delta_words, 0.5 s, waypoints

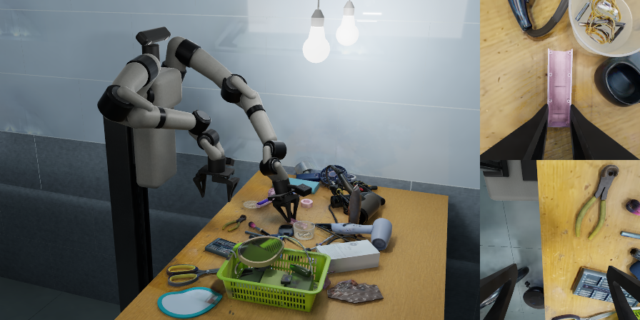R -76 707 1597, -2 100 0, 94 2 -34, 89. L 170 805 1637, 26 93 -26, -71 0 -71, 22. Camera 823, 0 34 94, 100 0 0

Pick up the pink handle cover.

L right 1 away 1 close 3
